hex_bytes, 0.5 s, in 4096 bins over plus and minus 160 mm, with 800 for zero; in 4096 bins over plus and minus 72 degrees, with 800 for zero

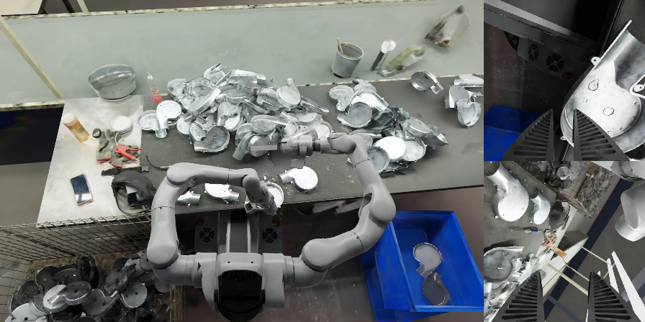R 87 1057 626, -96 27 10, -29 -82 -49, 78. L 187 1371 456, 31 95 11, -33 0 94, 30. Camera 1402, 2 88 47, 100 -2 0

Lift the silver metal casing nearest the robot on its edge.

8137F67F680080080054B7FD8008037F37FE803FFF
